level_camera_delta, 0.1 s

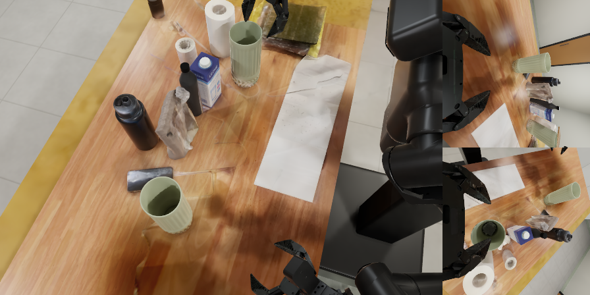R 56 792 783, -36 88 -30, -66 -1 75, 95. L 41 907 126, -61 60 52, 66 2 75, 95. Camera 1062, -6 90 44, 100 6 0

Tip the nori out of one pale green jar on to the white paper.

R500502499500500500496
